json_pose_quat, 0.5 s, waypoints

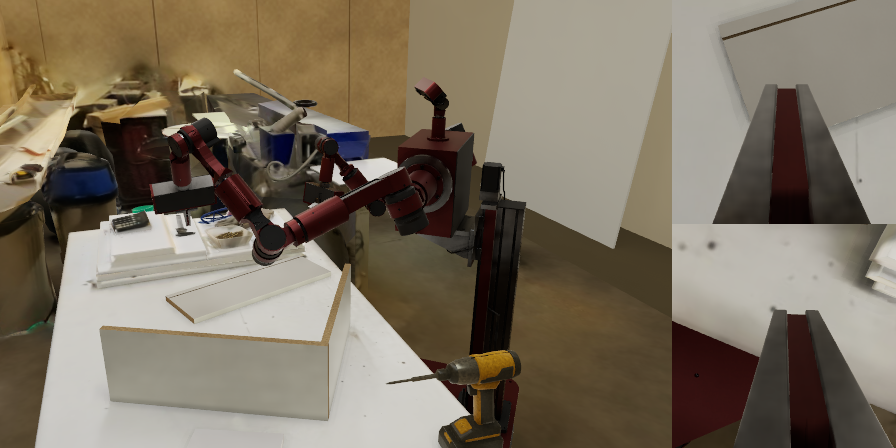R 440 22 127, 9 17 -98, 90 -43 0, 0. L 583 594 324, 31 -46 -83, -75 -66 8, 0. Base. Head 28 45. Camera -345 1856 865, 34 -87 -34, -93 -36 0
{"right": {"position": [0.440, 0.022, 0.127], "rotation": [0.050, -0.841, -0.532, -0.084], "gripper": 0.000}, "left": {"position": [0.583, 0.594, 0.324], "rotation": [0.152, 0.877, -0.386, 0.244], "gripper": 0.000}, "base": [0.000, 0.000, 0.000], "head": [0.487, 0.785]}

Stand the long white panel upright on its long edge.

{"left": {"rotation": [0.152, 0.877, -0.385, 0.243]}, "base": [0.019, 0.010, -0.035]}
